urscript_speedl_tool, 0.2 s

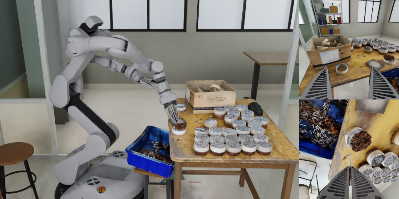R 154 736 1654, 34 85 -40, 92 -23 30, 3. L 40 660 2115, 88 38 -30, -33 1 -95, 119. Camera 843, 0 34 94, 100 0 0

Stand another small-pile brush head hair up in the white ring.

speedl(in_tool([0.047, 0.011, -0.037, -0.30, -0.24, -0.57]), a=5) # right
rq_move(255) # right
speedl(in_tool([0.000, 0.000, 0.000, 0.00, 0.00, 0.00]), a=5) # left
rq_move(2) # left
